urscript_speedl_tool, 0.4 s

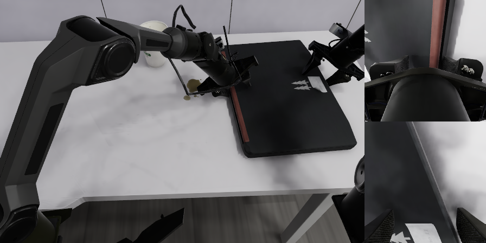R 357 567 595, -40 91 12, 86 42 -29, 65. L 135 565 558, 52 82 24, -83 55 -9, 54. Camera 593, -2 79 62, 100 2 0

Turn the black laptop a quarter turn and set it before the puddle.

speedl(in_tool([-0.004, -0.005, -0.010, -0.01, -0.01, 0.00]), a=5) # right
rq_move(96) # right
speedl(in_tool([0.005, -0.001, -0.004, -0.02, 0.02, 0.00]), a=5) # left
rq_move(126) # left
